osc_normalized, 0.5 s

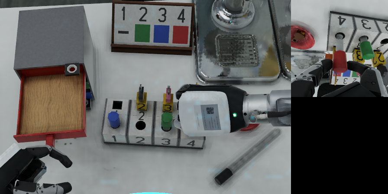R 328 -85 131, 50 6 -86, -11 99 1, 25, tips 11 112 168, 7 158 176, -1 112 105, -22 117 102, -41 128 102. L 190 163 166, 4 -96 -27, 95 13 -30, 41, tips 13 106 164, 20 168 177, 17 111 102, 38 117 97, 57 126 94. Camera -18 -4 843, 48 3 -88, 2 -100 -3

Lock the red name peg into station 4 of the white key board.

[0.003, 0.005, -0.048, 0.001, -0.003, 0.000, 0.85, 0.000, 0.000, 0.000, 0.000, 0.000, 0.000, 0.000, 0.000, 0.000, 0.000, 0.000, 0.000, 0.000, 0.000, 0.000, 0.000, 0.000, 0.000, 0.000, 0.000, 0.000, 0.02, 0.000, 0.000, 0.000, 0.000, 0.000, 0.000, 0.000, 0.000, 0.000, 0.000, 0.000, 0.000, 0.000, 0.000, 0.000]
